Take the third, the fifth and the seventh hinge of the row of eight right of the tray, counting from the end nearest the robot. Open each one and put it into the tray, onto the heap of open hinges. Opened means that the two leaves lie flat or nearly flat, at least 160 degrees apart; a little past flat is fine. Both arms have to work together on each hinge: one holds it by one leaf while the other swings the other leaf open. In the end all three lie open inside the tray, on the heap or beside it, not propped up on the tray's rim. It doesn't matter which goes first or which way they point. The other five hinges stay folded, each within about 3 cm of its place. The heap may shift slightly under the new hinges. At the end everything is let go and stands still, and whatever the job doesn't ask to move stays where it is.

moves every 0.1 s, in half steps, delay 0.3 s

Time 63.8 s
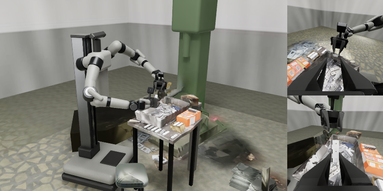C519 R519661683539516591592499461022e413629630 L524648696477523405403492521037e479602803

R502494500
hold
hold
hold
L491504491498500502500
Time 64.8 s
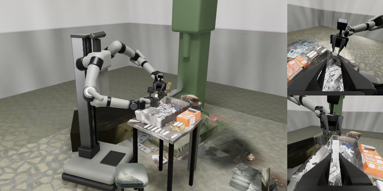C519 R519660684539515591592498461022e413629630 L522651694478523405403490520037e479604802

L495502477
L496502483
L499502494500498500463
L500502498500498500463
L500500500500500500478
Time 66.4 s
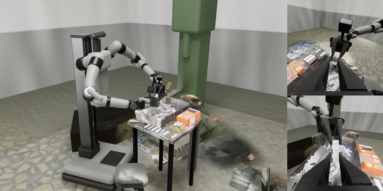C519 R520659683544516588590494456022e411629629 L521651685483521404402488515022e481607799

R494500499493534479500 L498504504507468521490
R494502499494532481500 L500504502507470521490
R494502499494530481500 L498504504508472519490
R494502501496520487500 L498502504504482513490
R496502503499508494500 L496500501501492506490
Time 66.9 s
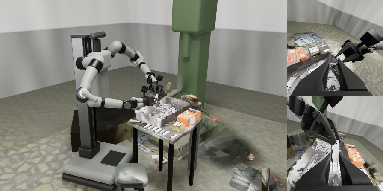C519 R519659682573510567567474431023e402631629 L522652685510527404407469481023e479604803

hold
hold
hold
hold
hold
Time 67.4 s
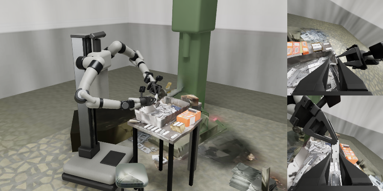C519 R519659682579507561560469426022e399633630 L522653686517530406411465473022e478603803

R500500500500500500524
R500500500500500500524
R500500502500500500516
L504496500
L504496500
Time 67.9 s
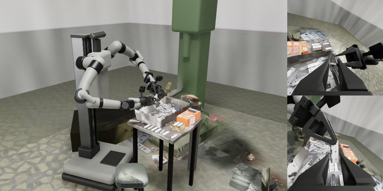C519 R519659682579507560559469426043e399633630 L521653686517530406411463473022e478603803

L504498500
hold
R498500500503488508500 L500498498497512494490
R498498500506476515500 L498498498496526485490
R500498496506470517500 L506498499494528481490
R501498492504472517500 L504494497492528481490
R501496492506472517496 L499492494490530481490
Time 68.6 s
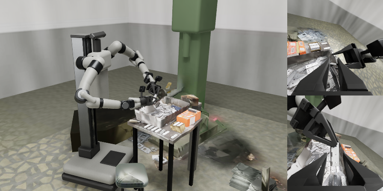C519 R518659684574508567567475430045e401632630 L520654686509529405408467481022e478604803

R500494496506472517500 L499498496492528481490
R501498494506472519491 L500500496494528481490
R501496494506472519494 L499496496492528481490
R501494494506472519488 L499494496492528481490
R501492494506472517491 L497498496492530483490
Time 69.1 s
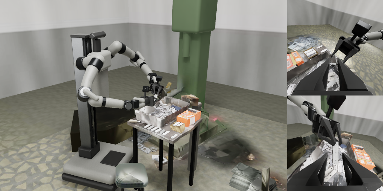C519 R516659684551514585586489450038e406628628 L520653686488524404402482508022e480606801

R502494496508472517488 L497498496492530483490
R504494497508472517492 L499498496492528481490
R504494499505482511488 L499500496495516489490
R506490499502494502490 L500500496498504498490
R502496498502500502492
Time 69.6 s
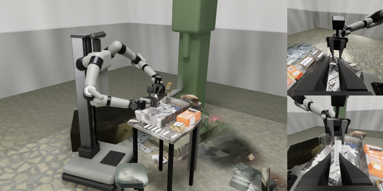C519 R516659683528515595596504471020e414627629 L519652685468521407405497532022e482609797

R500498498502500502495
hold
R500498496
hold
R500498496500500500504
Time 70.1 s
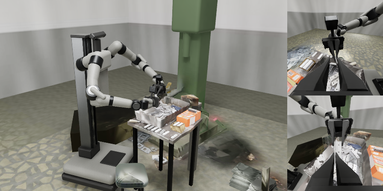C519 R516659683523515596597507476003e417627630 L519652685465521409407500536022e482611795

hold
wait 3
L500502502500500500515
L500502502500502500515
L500502502500502500513
hold
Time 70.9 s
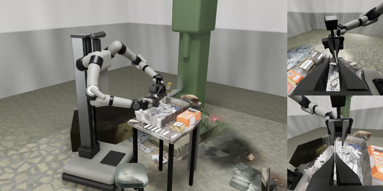C519 R516659683523514596597508476002e417627630 L519652685465521409407500536023e482611795

L500494498
L500496498
hold
R500502502501496504500 L502498500499506494500
R500502502501492506500 L501500504497514490500
R502498502503488506500 L501504506495516489500
R502496502503488506500 L500506504495516491500
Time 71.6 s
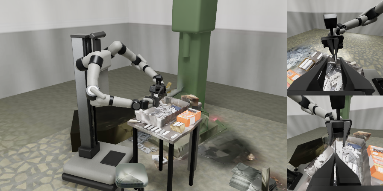C519 R517658682523514596597508476001e418627630 L519652685464521409407500537035e483611795

R502498502503488506500 L496508503497518492500
R502498500501488506500 L498506504497518490500
R504498500501490506500 L500504504495518489500
R504496500501490506500 L498506504495516491500
R504498500503484508500 L493510507496522487500
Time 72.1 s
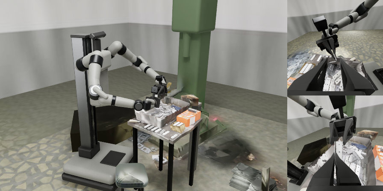C519 R516659683512513598598515486001e423627632 L519653687452522415415512552035e484614790

R504498499505480511500 L493510511494530483500
R504494500502494502500 L492508513497512494500
R503494504497508494500e491486489 L486510512501492506500
R498500500495514491500e474486481 L484514516504484513500
R497506496495518491500 L490518519508482515500
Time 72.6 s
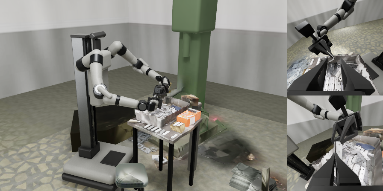C519 R517658683501511599598521497001e427626634 L519653688440524424427524564035e485617787

R499502492495520489500 L490510513508480517500
R497504496495520489500 L489508511508480517500
R494506499495520489500 L489510509508480515500
R494508501497518490500 L491510509506480515500
R494508499497518492500 L491508509506480515500
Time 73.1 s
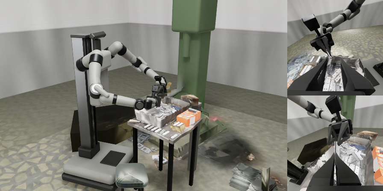C519 R518657683517514598598511482001e421625631 L516654690451521415416514552036e482614793

R494508501497518492500 L489508507508482515500
R494506499495514491500 L489508507506484513500
R496506500495512493500 L491506505507486511500
R498506498497508496500 L493506505505492509500
R499504496 L493506505
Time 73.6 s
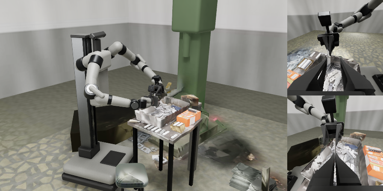C519 R517658683533514593594502467001e415625628 L515654691464520409407503538036e480611799

R498504498 L510504517
R500504498 L523500529
R500504498 L532494564
R500504500 L539486591
R498510500495500505500 L546472602504490502500
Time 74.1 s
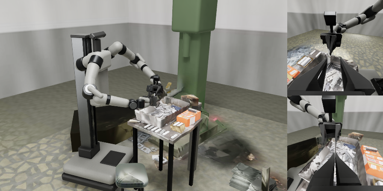C519 R516657683536515592593500464001e413624627 L515654692466519408406499535036e479608802

R498518500492500513500 L546462598507484507500
R498532504485502524500 L539450579509484507500
R501530510478502528500 L531440556507486505500
R502526516478502528500 L524448535505490505500
R504524517479502526500 L515466524503492504500
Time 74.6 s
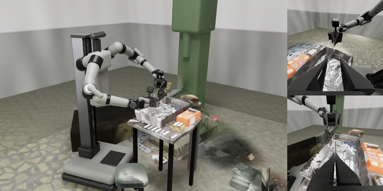C519 R516662683535523591592507462001e413622627 L526647715473522406404494526036e475598809

R504528521478502528500 L505484511
R505524527478500528500 L500496502
R507520527478500528500
R507522523478502528500
R508526519478502528500
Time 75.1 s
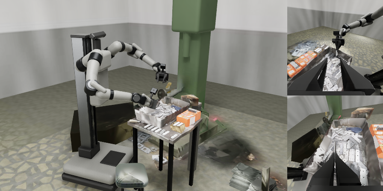C519 R515671686528549583588523457001e419617627 L530638720478523405402493521036e472590812

R506530519478500528500
R508528519478500528500
R508526519480502528500
R506526515480502528500
R504530513478500528500
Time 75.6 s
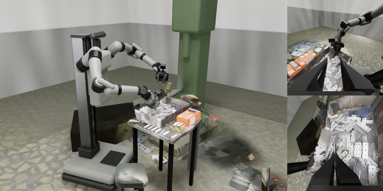C519 R516678690515567573580535451001e429614631 L530638720478523405402492521036e472590812

R505526511481500526500
R503518512485500522500
R503520506493498511500
R504526502
R500524500
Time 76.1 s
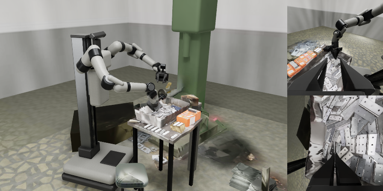C519 R517687691499581559569543442001e442613640 L530638720478523405403492521036e472590812

R498518502
R497508506
R497502510
R497500508
R495500505
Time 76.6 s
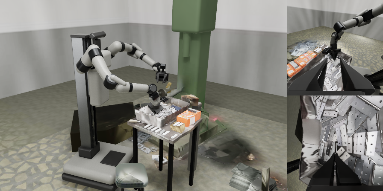C519 R519692690497583556568542441002e445613643 L530638720478523405403492521036e472590812

R495500505
R497500506
R497500506
hold
hold
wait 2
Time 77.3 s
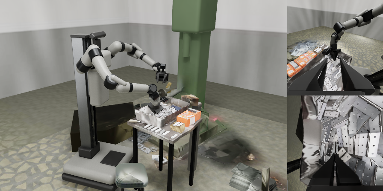C519 R519691691496582556569543441002e446614644 L530638720478523405403492521036e472590812

R500500500500500500519
R500500500500500500519
R500500500500500500513
hold
hold
hold
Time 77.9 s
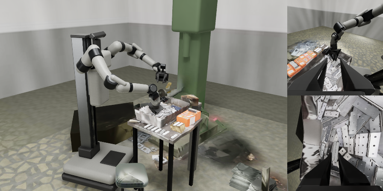C519 R519691691496582557569543441019e446614644 L530638720478523405403492521036e472590812

hold
R500476484
R502452466
R507422446498500498510
R510406435495500495510
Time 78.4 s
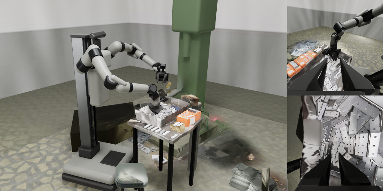C519 R518691692496582557569544442019e445611642 L530638720478523405403492521036e472590812

R513410423490496487506
R517420411486494482500
R517442395486492480500
R518458387485492478500
R516482385485492478500
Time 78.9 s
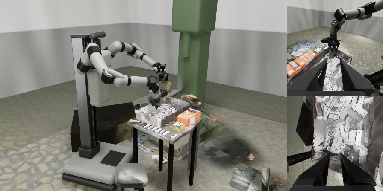C519 R520672677499585553574537444029e441601636 L530638720478523405403492521036e472590812

R516498383486492480500
R517524391486492480500
R517546397486492480500
R507580424488492482500
R505598442488492482500
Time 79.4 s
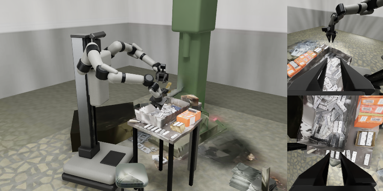C519 R525668650511590543585514449029e435596631 L530638720478523405403492521036e472590812

R506590468490494483500
R507578489492494485500
R508564499495496489500
R510556499
R507542495
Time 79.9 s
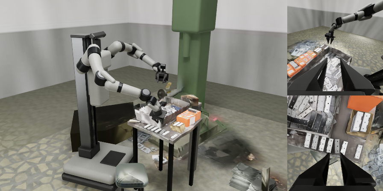C519 R525688637519592535589498455029e433604631 L530638720478523405403492521036e472590812

R506530499
R508510497
R509500495
R509494493
R507496493
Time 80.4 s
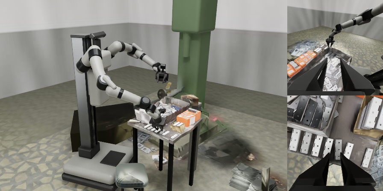C519 R526699638521591535590496457029e435612634 L530638720478523405403492521036e472590812

R507496493
R507496493
R504498497
hold
hold
hold
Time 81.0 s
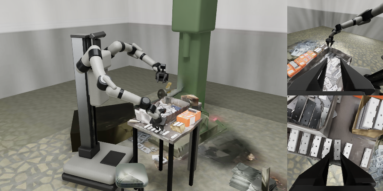C519 R526699638522591534590495456029e436612634 L530638720478523405403492521036e472590812

R504500497497502494494
R508502497495502489494
R506504499495500491488
R503506494493500491488
R504506497493500489490
R502506500495500491500
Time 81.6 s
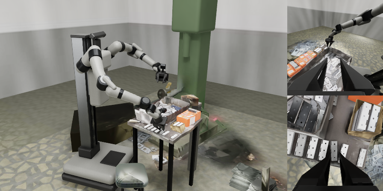C519 R529699637528590532589489455021e435612634 L530638720478523405403492521036e472590812

R496512501
R492516501
R494514501
R494514499
R496514501
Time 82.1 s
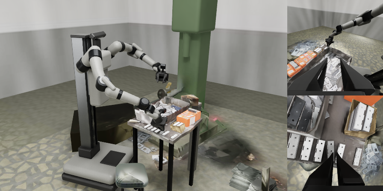C519 R531699637535589528587480455008e434613633 L530638720478523405403492521036e472590812

R500510504
R500500500
R500500500
hold
hold
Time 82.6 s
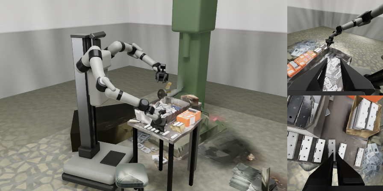C519 R531701636535589528587480455008e434614634 L530638720478523405403492521036e472590812

R498502500
R496502498
R496502498500500500520
R496502500500500500520
R498504502500500500511
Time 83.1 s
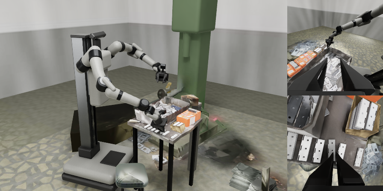C519 R531701636535589528587480455008e434614634 L530638720478523405403492521036e472590812

R496504501
R496504501
R496506501
R496506501
R498500500
